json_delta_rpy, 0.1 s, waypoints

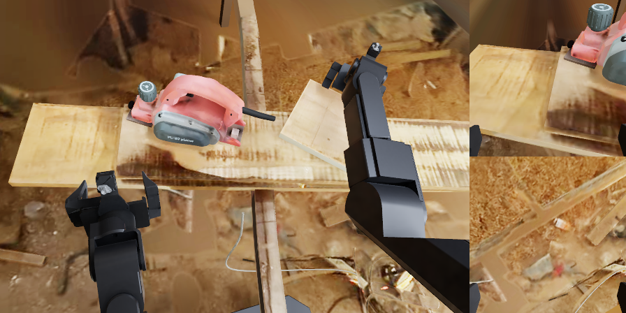R 611 -387 35, 35 -32 -88, -68 -73 -1, 99. L 446 224 110, 93 -2 -36, -3 -100 -3, 99. Camera 170 155 694, 42 -24 -87, -28 -95 13

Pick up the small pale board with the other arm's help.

{"right": {"position": {"x": -48.2, "y": 22.7, "z": -7.3}, "rotation": {"roll": -0.9, "pitch": -0.5, "yaw": 0.6}}, "left": {"position": {"x": 0.2, "y": 0.8, "z": 2.2}, "rotation": {"roll": 0.0, "pitch": -0.1, "yaw": 0.0}}}
